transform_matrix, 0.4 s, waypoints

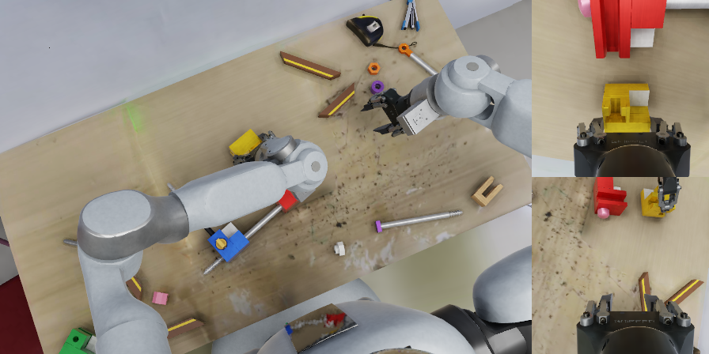R 391 -317 138, 27 28 -92, 92 20 33, 49. L 469 -59 45, 48 14 -87, -29 96 0, 66. Camera 145 41 1239, 20 -9 -98, -42 -91 0
right matrix: -0.278 0.921 0.274 0.391 0.940 0.202 0.276 -0.317 0.199 0.334 -0.921 0.138; gripper: 0.049
left matrix: -0.830 -0.290 0.476 0.469 -0.253 0.957 0.141 -0.059 -0.496 -0.003 -0.868 0.045; gripper: 0.066

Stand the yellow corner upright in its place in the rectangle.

right matrix: -0.279 0.921 0.273 0.390 0.939 0.203 0.277 -0.317 0.200 0.333 -0.921 0.138; gripper: 0.050
left matrix: -0.828 -0.290 0.480 0.472 -0.255 0.957 0.139 -0.060 -0.499 -0.007 -0.866 0.039; gripper: 0.025
